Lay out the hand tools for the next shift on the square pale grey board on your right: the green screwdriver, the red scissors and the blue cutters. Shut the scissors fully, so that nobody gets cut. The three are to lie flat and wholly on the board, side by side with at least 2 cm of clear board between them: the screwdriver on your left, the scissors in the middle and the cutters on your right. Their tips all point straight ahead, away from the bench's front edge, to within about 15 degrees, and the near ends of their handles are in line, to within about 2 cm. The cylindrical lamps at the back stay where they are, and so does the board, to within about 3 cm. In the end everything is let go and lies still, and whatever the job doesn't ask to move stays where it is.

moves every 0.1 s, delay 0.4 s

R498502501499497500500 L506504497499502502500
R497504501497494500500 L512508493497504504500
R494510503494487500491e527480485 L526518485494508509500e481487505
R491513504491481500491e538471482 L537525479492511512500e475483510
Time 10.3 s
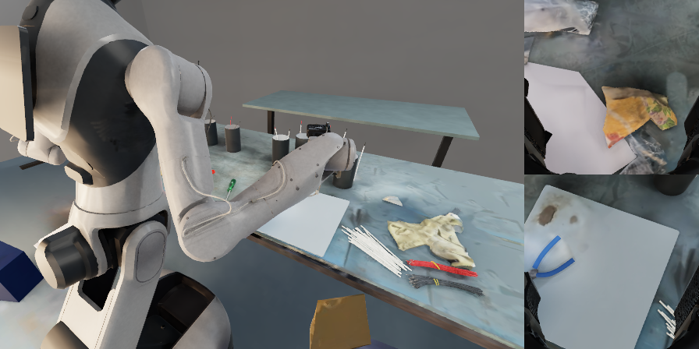C530 R545594421513559580599498486121e474577333 L355591538565560547560498420121e315574433

R488519503487476499485 L548534471490515516500
R488521504486473498490 L552537469490516519500
R488521505486471497485e570419487 L557535469491517519500e494489543
R488522503485471495490e576396499 L557534470492518519500e500488552
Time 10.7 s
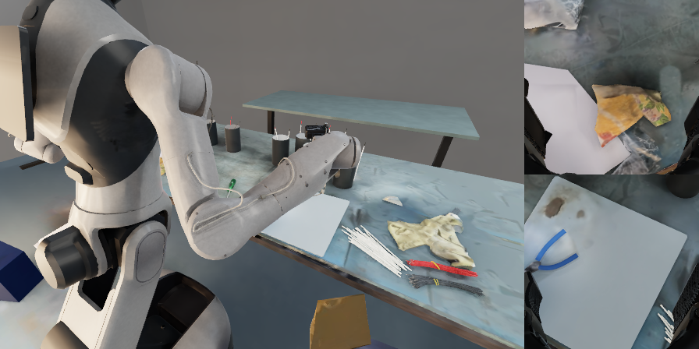C530 R543597422499564577600498503114e482570330 L364597534562570537553498415121e312572437

R486527498483469492485e569399522 L554536469494518521500
R485528497483468491490e564380560 L555535470495517520500
R488525497485469490485 L558533470495517519500e548507548
R489526496484466488490e531424585 L558533471496517520500e551495558
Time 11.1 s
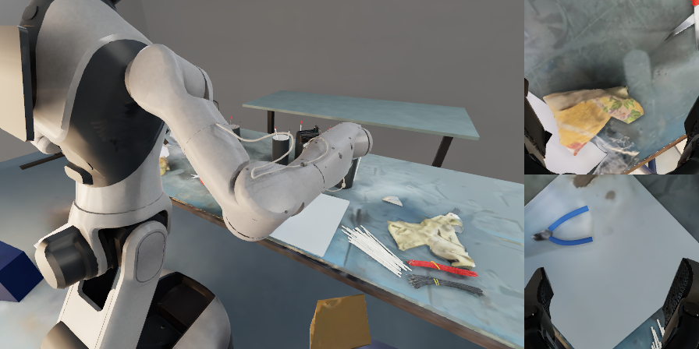C530 R538603426476574563592497539096e504546330 L385612521545588514534498406121e312569450

R484529497485465488485 L551530475499516519500
R483526502488468488490 L545527479500515518500
R485523503492471488485 L531519486500511513500e543484535
R485520507494471488490e499487552 L519511493501507508500
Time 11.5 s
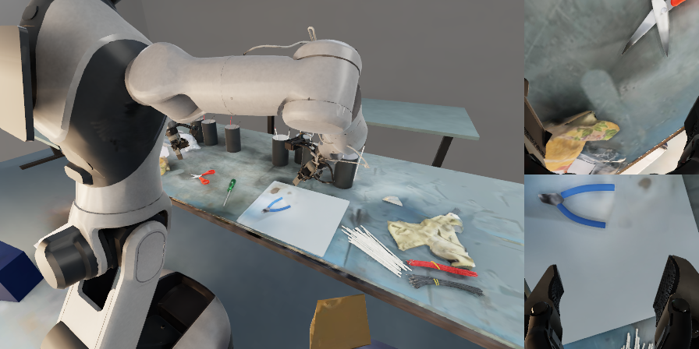C530 R534612426466587536568496573079e523513347 L406627508519598500513497401121e326569469

R484521506495471488485e496489550 L509505498501503503500
R485521504495470487490 L504501499e504489511
R485521503497471488485 Le499485514
R484520505499471488490 L498500503
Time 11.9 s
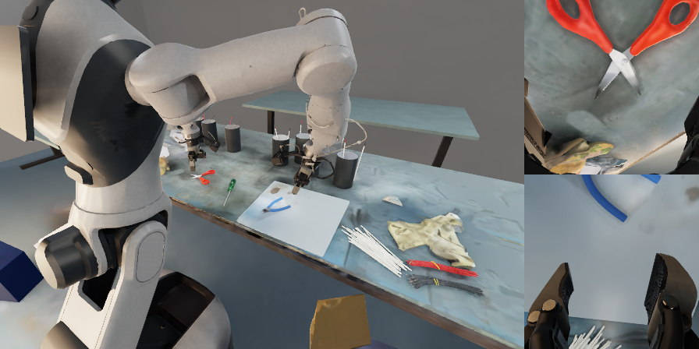C530 R530621428473595512531497595062e526504370 L419635502500600498498498400121e342564484

R485518505500474489488
R485516504500478491493
R490511503500485494493 Le501485512
R492507502501490496500 Le501482515
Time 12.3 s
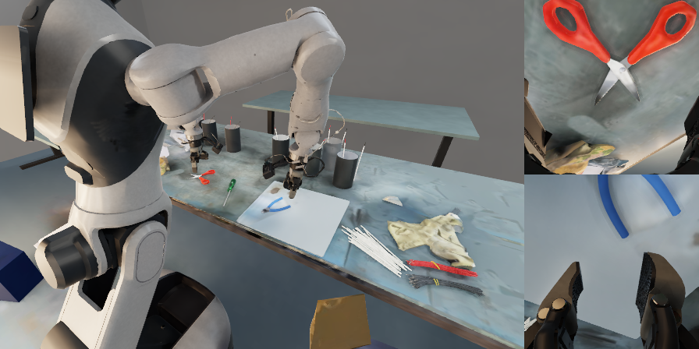C530 R526629431490599500490499599044e525502385 L420635502500600498497498400121e345561487

R497503501501495498500 L498499504
R497501499 L500499502
hold
hold
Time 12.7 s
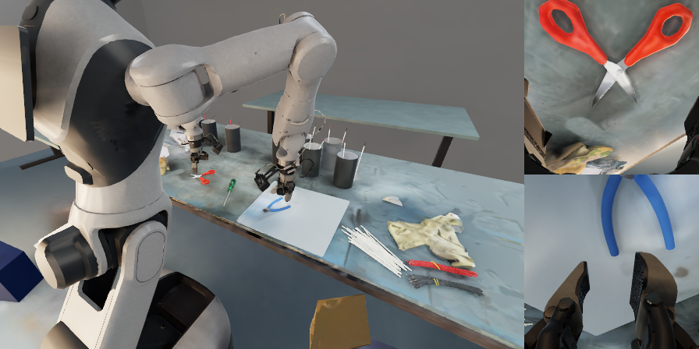C530 R523633433500600500467500594036e523503392 L420635501500600498498498400121e344558489

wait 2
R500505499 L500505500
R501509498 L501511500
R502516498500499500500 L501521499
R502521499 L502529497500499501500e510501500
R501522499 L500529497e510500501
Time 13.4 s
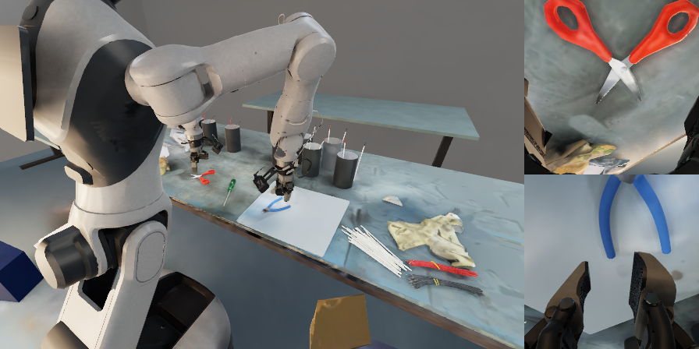C530 R522634432500600500466500594035e523504393 L420636502500600498498498400121e345556491

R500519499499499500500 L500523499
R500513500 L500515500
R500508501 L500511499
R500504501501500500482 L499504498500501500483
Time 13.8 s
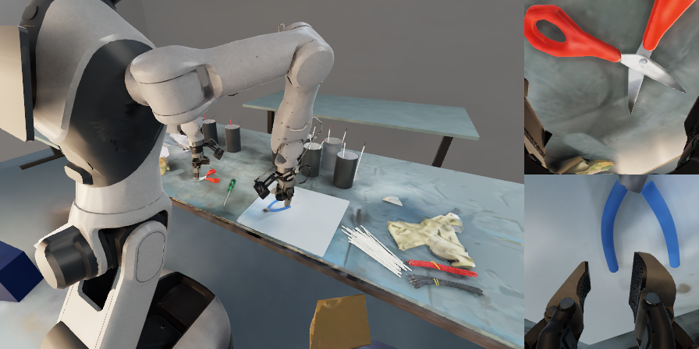C530 R522641432500600500465500594035e523508395 L420645501499600498499498400121e347557490

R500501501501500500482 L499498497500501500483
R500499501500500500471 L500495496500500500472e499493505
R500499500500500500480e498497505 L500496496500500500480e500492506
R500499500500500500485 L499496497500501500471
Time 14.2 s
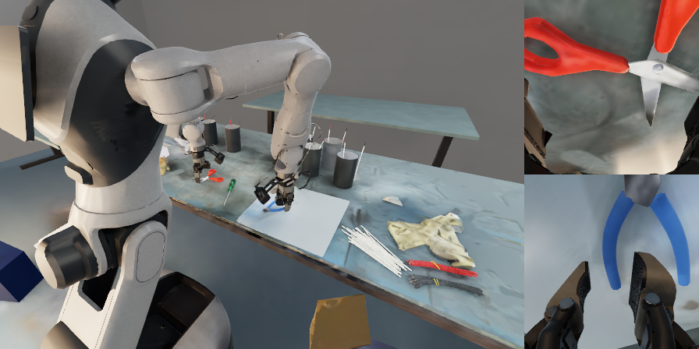C530 R522645432500600500464500593029e523511397 L421649502499600499499499400115e349558490

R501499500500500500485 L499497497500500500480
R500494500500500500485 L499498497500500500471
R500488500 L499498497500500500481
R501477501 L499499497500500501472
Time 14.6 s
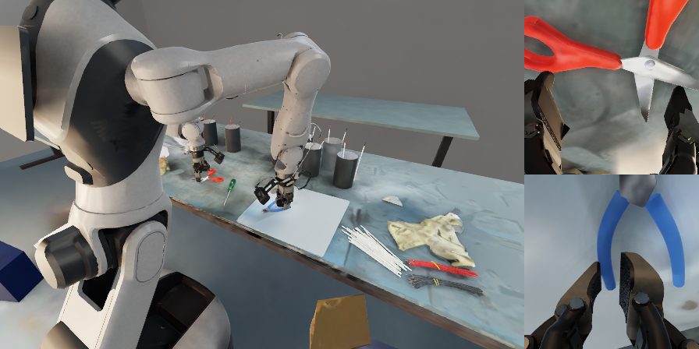C530 R522645432500600500464500593016e522510397 L421648500500600499498499400081e349556492

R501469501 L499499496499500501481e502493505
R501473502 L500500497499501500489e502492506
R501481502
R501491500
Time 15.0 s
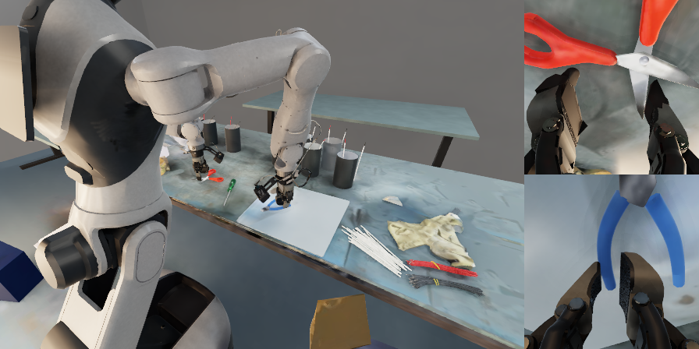C530 R522641431500600499464500593016e522507396 L420647500499600499499499400046e349555492

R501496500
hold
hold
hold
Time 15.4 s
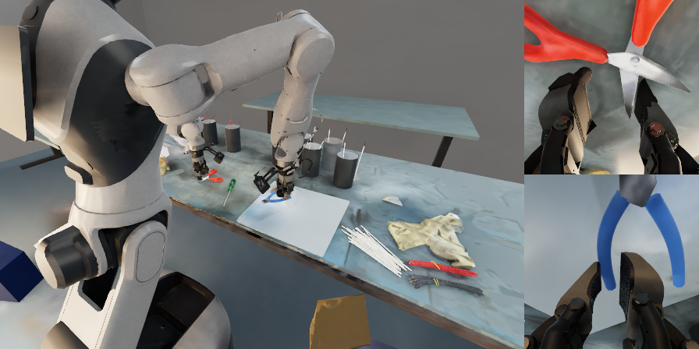C530 R522633432500600500464500593016e522501393 L421647499499600498498498400035e349554493

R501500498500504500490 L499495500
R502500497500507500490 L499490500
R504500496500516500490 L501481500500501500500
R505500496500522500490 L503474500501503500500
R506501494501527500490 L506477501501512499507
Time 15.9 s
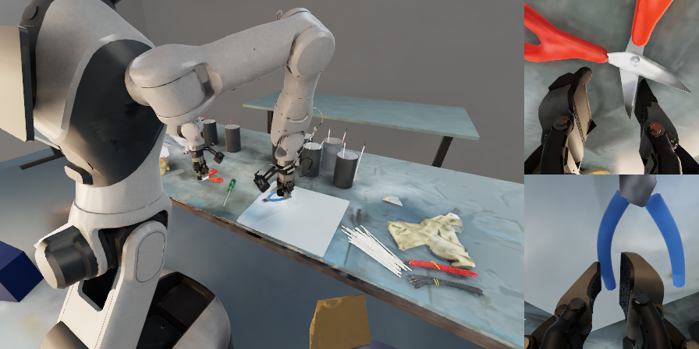C530 R522632431500600500466500594016e523501392 L420646499499600498498498400035e349553494

R507501492501530500490 L508484500500520499507e505484510
R507501491500531501490 L507492500500526500513e509485509
R506501492500531501490 L508496500501530500509
R508501493501531500490 L510499500501531499514
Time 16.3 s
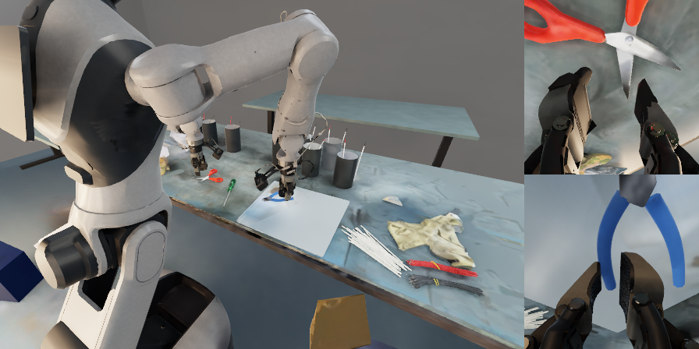C530 R524633429501600500494500600016e524502388 L421639499499600498489498401037e348550495

R508501492501531500490e505510479 L510499499500531500510
R508501491500531500490e504510479 L509499500500530500514
R508501492501531500490 L510499500501530499510
R508501492501531500490 L509499500501531500514
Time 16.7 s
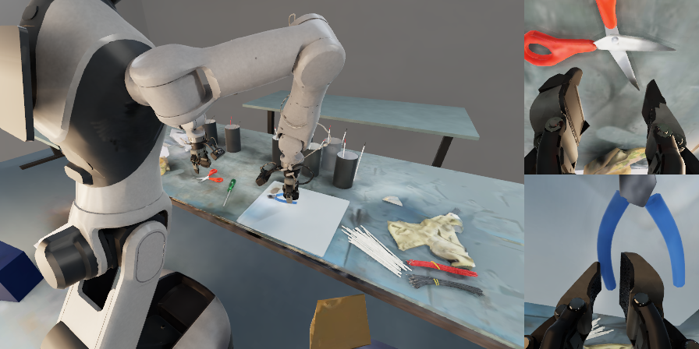C530 R526633424500600500539500592016e526505381 L424637498499600499449498414053e351546498

R508501491500531500490 L509498498500531500510
R508501492500531500490 L510498499500530499514
R509501492500531500490 L509499499501530500510e529457513
R509501491500531500490 L507498503502532501514e533455511
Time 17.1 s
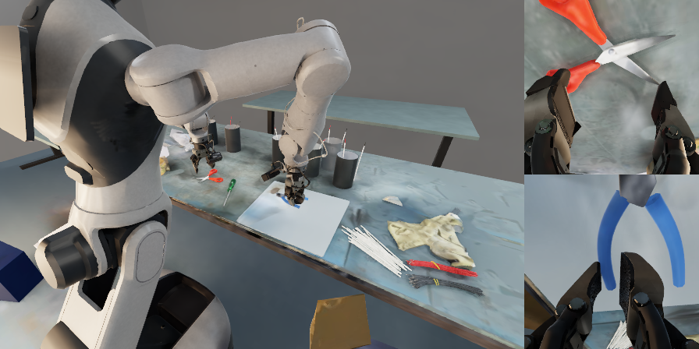C530 R529633421500600500575500566016e527508374 L427637498498600499416498445070e356542500

R508501491501531500490 L506497506502533501510
R508501491501531500490 L506498504502532500514
R508501491500531501490 L508498501501531500510
R508501492500531501490 L508498500501531500514e533467496
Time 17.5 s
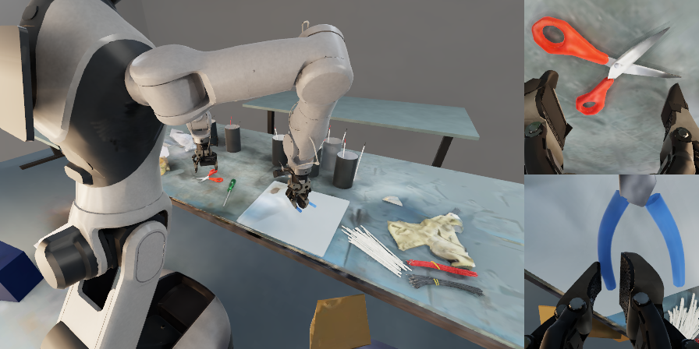C530 R531634417500600499596500527016e528510368 L432637497499600499401499487087e364533502

R508501491500531500490e499510482 L508498502502532500510e534467493
R508501491500531500490e498510482 L505498504503531501513
R507501491501532500490 L506498503502529501509
R507505492501528500490 L505499501501521501508
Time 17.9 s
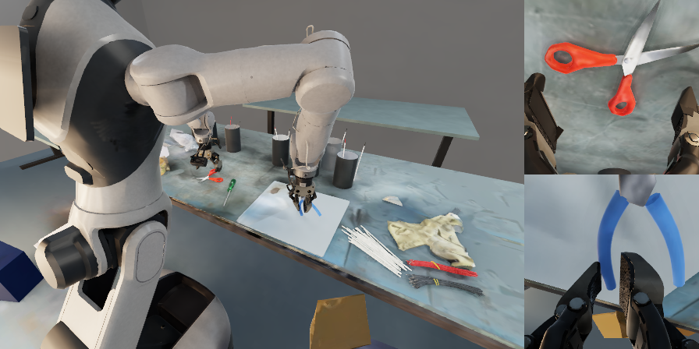C530 R534634414500600500598500482016e527513362 L435636496500600499405500532104e374523502

R506508493500524501490 L504499501501514500500
R505515494500516500490 L503499500500507500500
R504519497500509500490
R500519497499504500490
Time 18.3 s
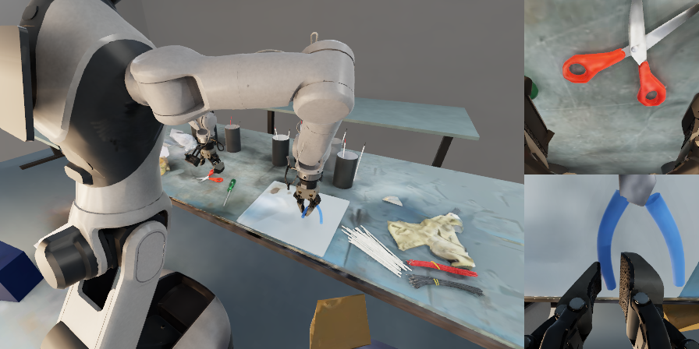C530 R537635411500600500582500442016e527517357 L438636496499600501425499566118e383514499

R501517500
R500511500e502497518
R500506500e502494516
R502502500499499500522
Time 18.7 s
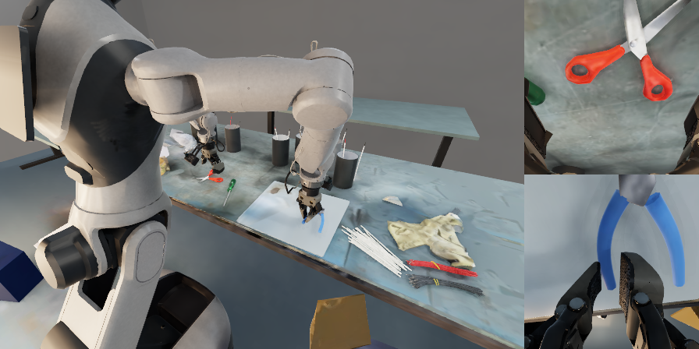C530 R538642410500600500571500430016e527519359 L438636496499600501429498570120e385513499

R501501501500500500522
R501501500500500500518
hold
hold
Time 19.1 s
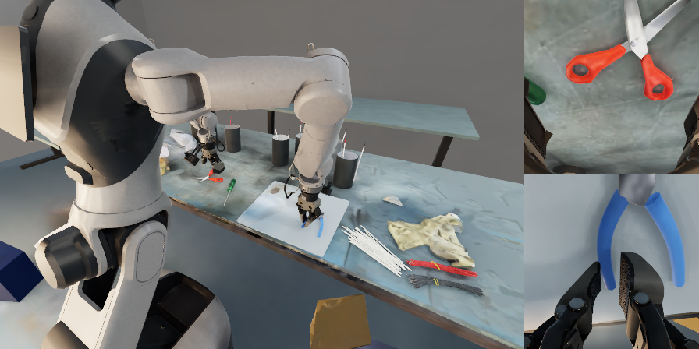C530 R538645410500600500571500430018e528519364 L438636496499600501429498570120e385513499

hold
hold
R500495500 L501506501500499500500
R500490500 L501511501500498500500
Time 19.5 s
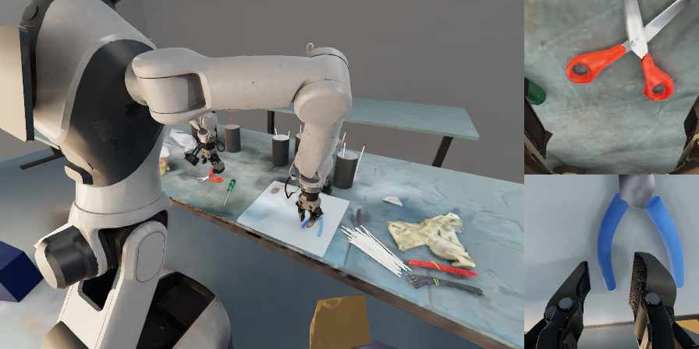C530 R538645410500600500571500430036e528518364 L438636496499600501429499570120e385514498

R497482504 L501522500500497500500
R493478507501499500500 L501529501500496500500
R483478517501496500500 L499529500500497500500
R476480523501495500500 L498526499
R466487531501492500505 L498518499
R461493537501491500505 L498512499
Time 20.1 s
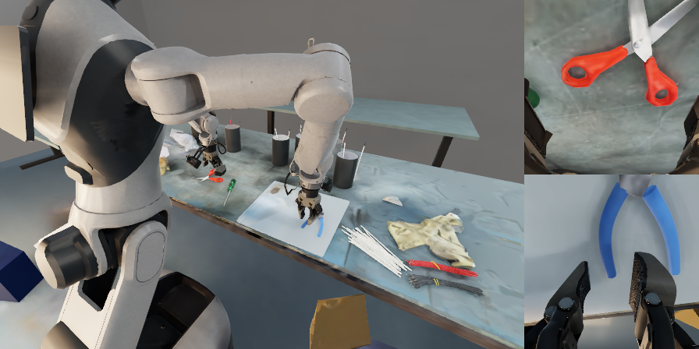C530 R537639411500600500572500430036e528516363 L440642497500600502427499568120e386519497

R456497539500490500506 L499505500500499500488
R456498538500489500500 L499500499500499500488
R455497538500489501505 L499498500500500500479
R456497538500490501500 L498497501500500501485
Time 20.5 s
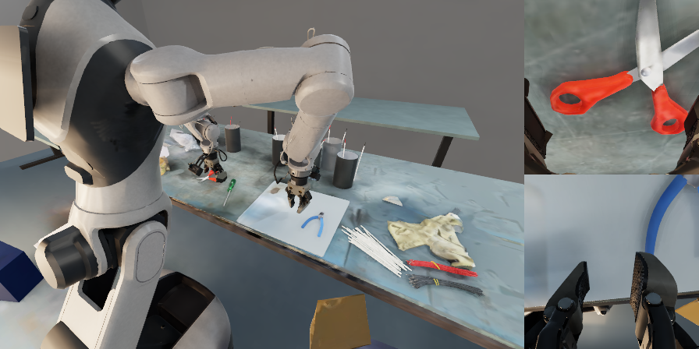C530 R525634421500600500577500437040e528514367 L440650498500600502426499567120e388525496

R456498538501490500505 L497498501500500501478
R456498538501489500500e485497550 L497498501500499501485
R461498533500491500505e483495547 L497499501500499501478
R468498530500491499500 L496499502500499501484
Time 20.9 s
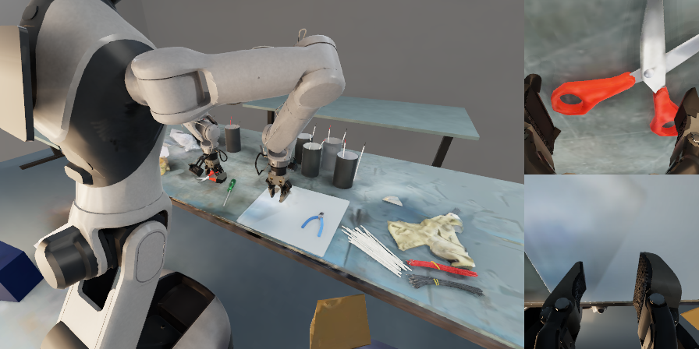C530 R509633436500600500585500447045e526514383 L440649497500600501426499567098e388525496

R478498522500494499500 L496500502501500501490
R484499514500496500500 L495501501
R493500507e493495512 L496501501
R497500503e496494507 L496501501
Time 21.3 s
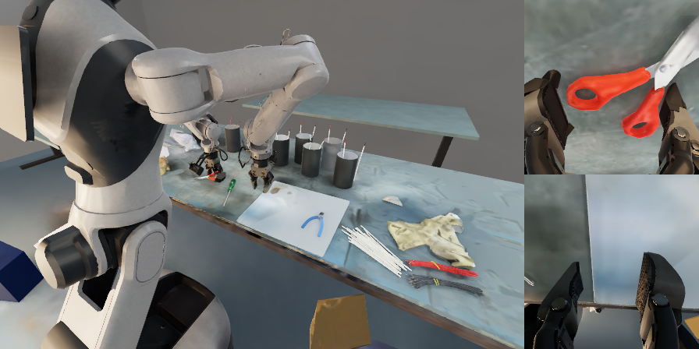C530 R494632449500600500591500458051e522513399 L441648497500600501426499567073e388524496

R501499501 L497501501
L497501501
L497501501
L497501501
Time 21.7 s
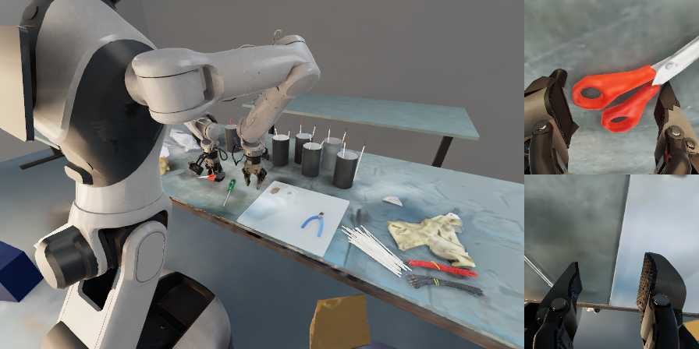C530 R490632452500600500592500461051e519513405 L440648497500600501426499567071e388524496

L497501501
L497501501
L497501501
L498501501
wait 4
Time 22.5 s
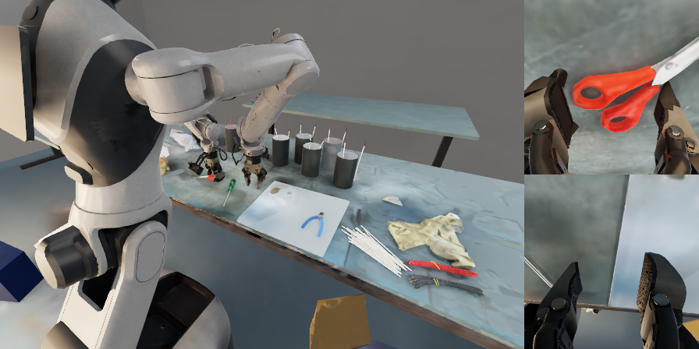C530 R490632452500600500592500461051e518513406 L440648497499600502426498567071e388523496

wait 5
R497500503 L499501500500500500508
R494501506500499500500 L499500500500500500508
R486502513500497500500 L499490500500500500520
R480502518500495500500e483498525 L500479499499500499516
R473503523500494500500e477498531 L491468506499498499518
R473503526501493499500 L481463511500497499510
R470504526501493500500 L464467520500495499510
R468504526500493501500 L452472525500493499506
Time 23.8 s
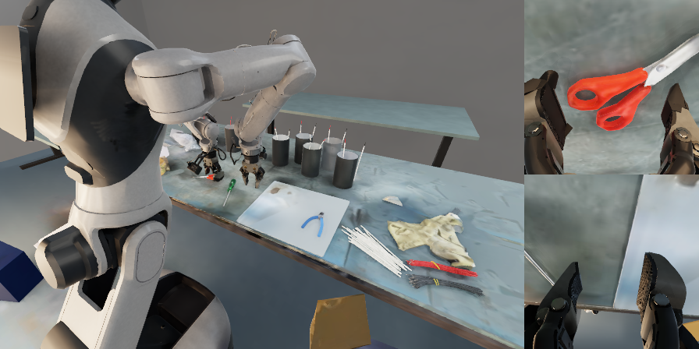C530 R485633456499600500593500464051e515513411 L438645498499600502426498567092e385520498

R468504526500493501500e469503529 L444475530500492499508
R468504527500493500500e466501528 L444475529500492499505
R474503525500493499500 L443475530500492499507e441479501
R475503522500494500500 L444475529500492499505e441481497
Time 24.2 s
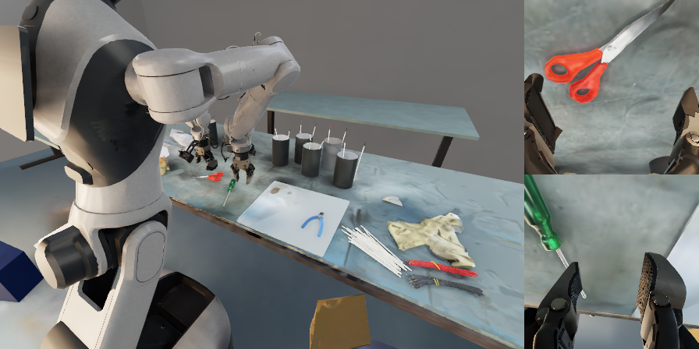C530 R474634466500600500596500473051e506514421 L423632505498600502421497561106e372509502

R482503515500496500500 L446476529500492499507
R487502511e481498511 L448477528500493499505
R494501505e486494508 L462482521500495499505
R500500503 L476488515500496499500
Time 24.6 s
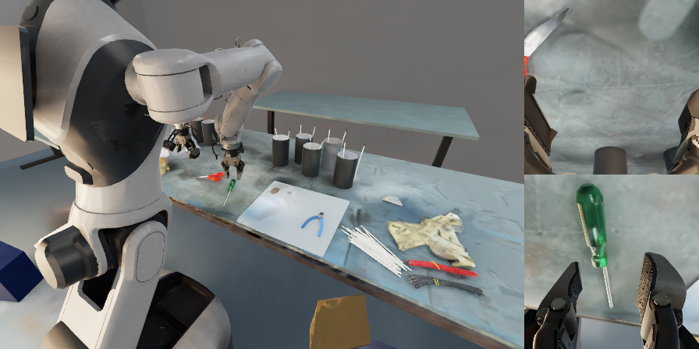C530 R464635476500600500598500481051e495515430 L399623518498600501415498552114e350499504

R502500501 L492493507
L500496503
L504498501
L504498500
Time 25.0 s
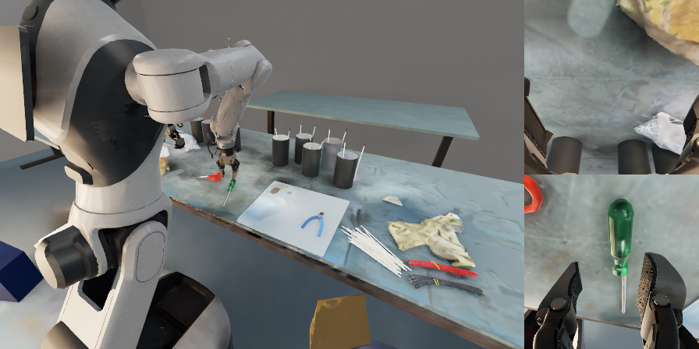C530 R460636478500600500598500483051e490515433 L382617526498600501411498545120e336495501

L504498500
L504498500
L504498500
L504498500
L503499500
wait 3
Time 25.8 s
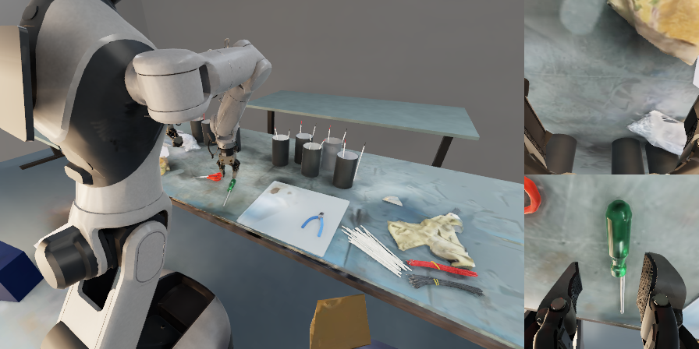C530 R460636478500600500599500483051e490515434 L381616527498600501411498545120e334494501

R501504500500499500500
R502508500
R503516499
R502521498500499500500e490510505
R501522497e487509506
R501519498
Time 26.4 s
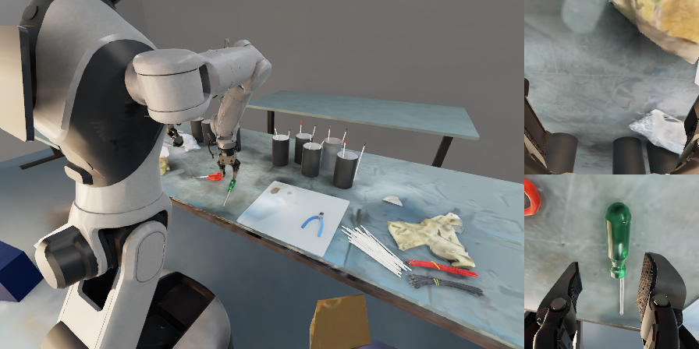C530 R461637478500600500599500483051e489516434 L382616527499600501411499545120e334494501

R500513499
R499509499
R499504499500499500485
R499501499500499500485e491495504
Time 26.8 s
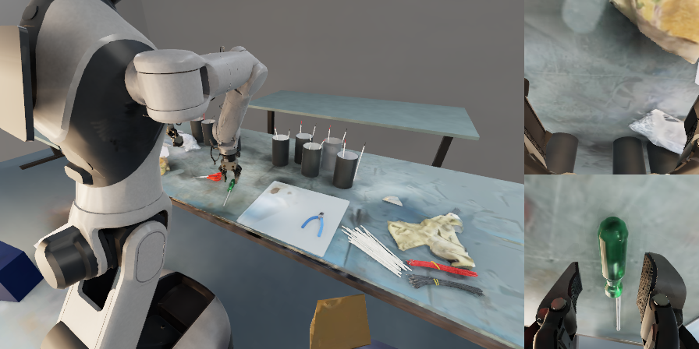C530 R462644478500600500599500484051e487519435 L382616527499600501411499545120e334494501

R499500499500500500473e490493504
R500499499500499499481
R500500499500499499476
R499500499500500500484
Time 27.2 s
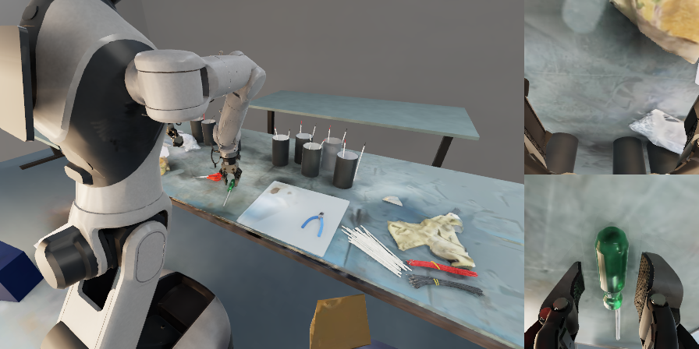C530 R462647478499600500599501484038e485521436 L382616527499600501411499545120e334494501

R499500499499500500484
R499499499499500500484
R499494500
R499489499e496486501
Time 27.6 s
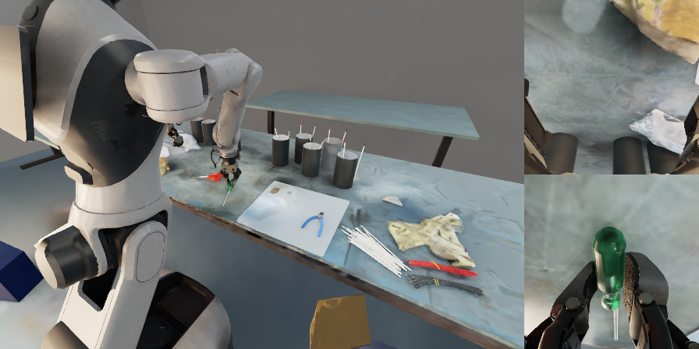C530 R462646478500600501599500485023e483519437 L382616527499600501411499545120e334494501

R499477499e498476500
R501469500
R500472501
R499480501
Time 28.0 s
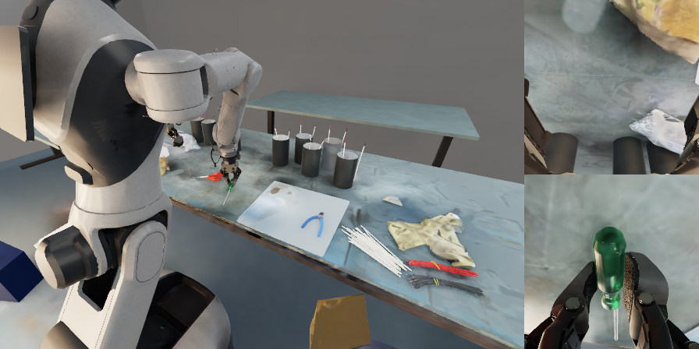C530 R461644478500600500599500484023e483517437 L382616527499600501411499545120e334494501

R498491500
R498497500
R498499499
R498499499
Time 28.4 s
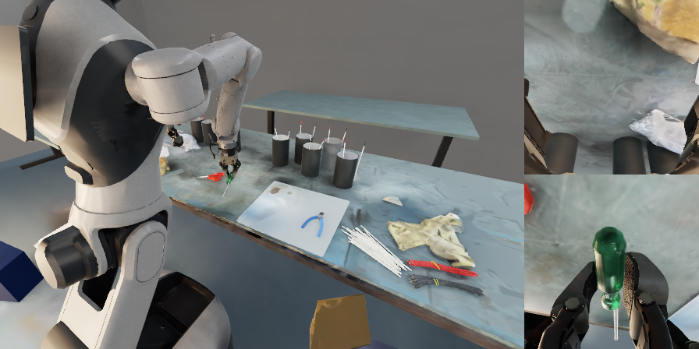C530 R462635478500600500599500485023e483509436 L382616527499600501411499545120e334494501

R498500499
R498500499
R498500499
R498500499
R498500499
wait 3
R501500497500496500490
R503499495500492500490
R510498491500484500490
R515497488500478500490
R519497484500474499490
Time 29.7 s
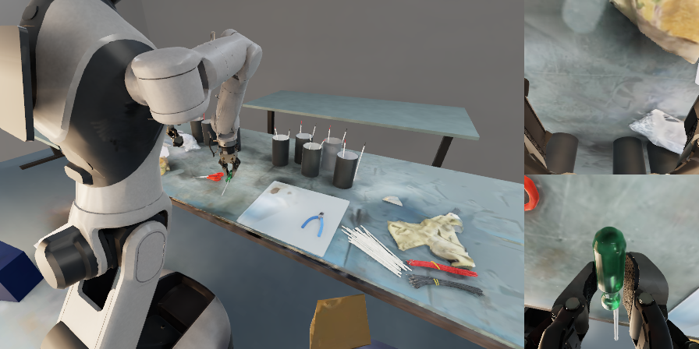C530 R461634478500600500599500486023e483507436 L382616527499600501411499545120e334494501

R519497483500471499490
R519496482500469499490
R520496482500469499490e507487493
R520496481500470499490e509489493
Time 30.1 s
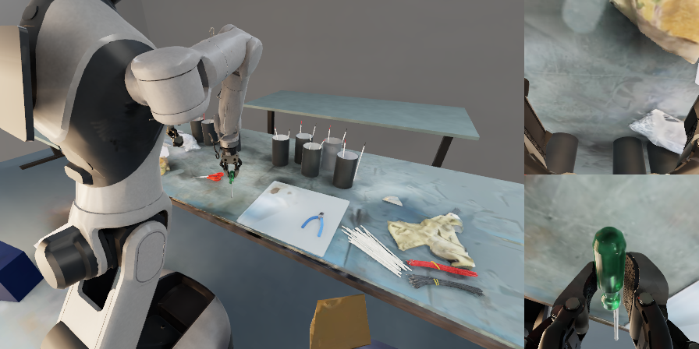C530 R465633473499600500599501516023e484504435 L382616527499600501411499545120e334494501

R518496482500471500490
R519497482500470499490
R519498482500469499490
R519500480500469499490
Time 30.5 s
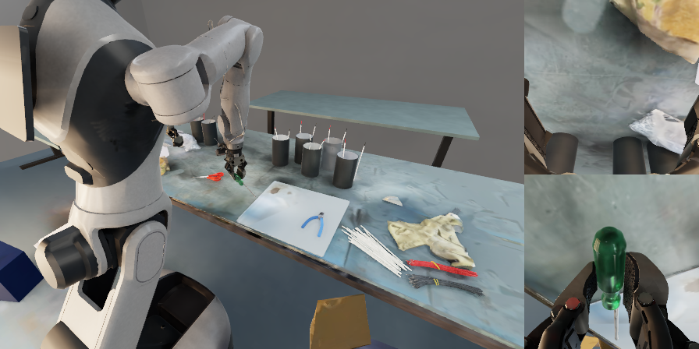C530 R472632466499600500581501559023e485498433 L382616527499600501411499545120e334494501

R519501480500470499490e508495494
R518502480499470499490e510497494
R517502481499470500490
R518502481499470500490
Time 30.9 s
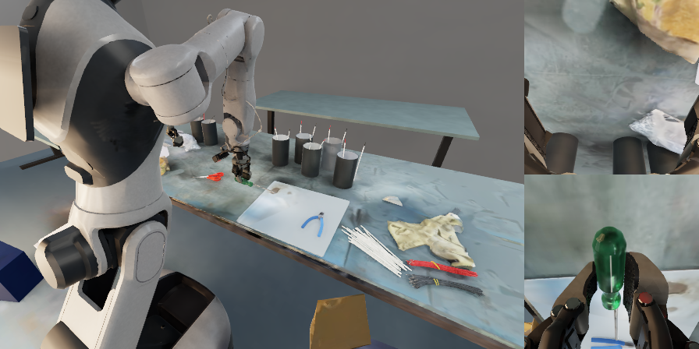C530 R479631459499600501547500588023e486495431 L382616527499600501411499545120e334494501

R519502480499470499490
R519502481500470499490
R518502480500470500490e507498496
R519502480499470499490e508499495
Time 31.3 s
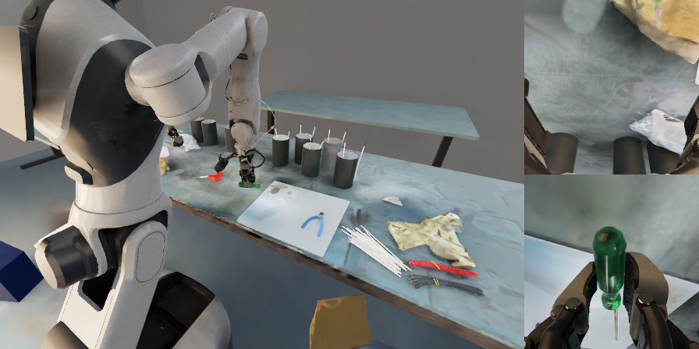C530 R486632452499600500503500600023e488493430 L382616527499600501411499545120e334494501

R518502480499471500490
R517502480499470500490
R519502479499470499490
R517506482499473499490
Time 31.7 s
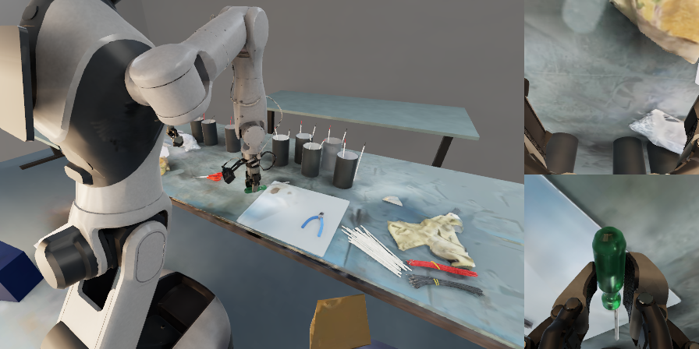C530 R493633445500600500459500591023e488493430 L382616527499600501411499545120e334494501

R515510483499476499490e503509502
R511516488499484499490e506515502
R507520492500491500490
R503520496500496500490
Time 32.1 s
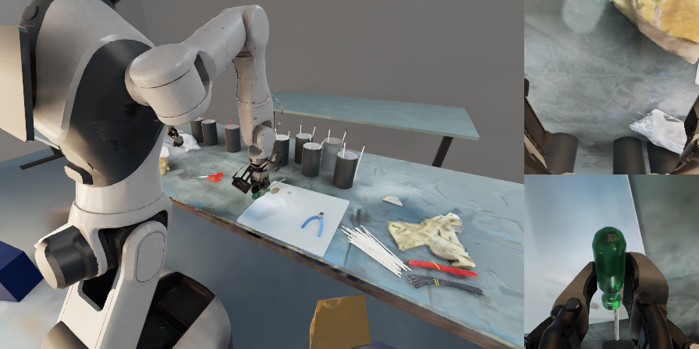C530 R499635439499600500425499566023e488494430 L382616527499600501411499545120e334494501

R503517496
R502511499
R502507499
R502503499500500499521
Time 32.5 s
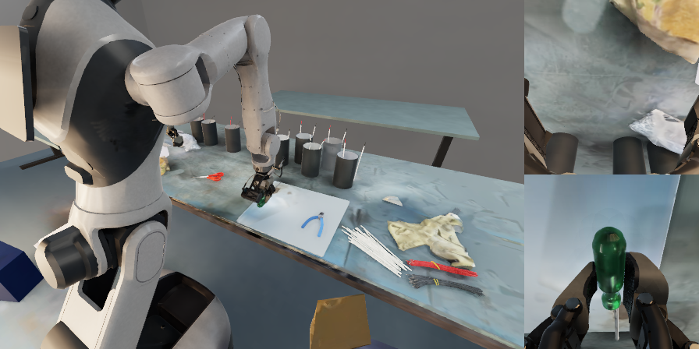C530 R502642436500600500415499552023e490499431 L382616527499600501411499545120e334494501

R502502499500500499521
R502501499499500500517
R502500499
R502500500
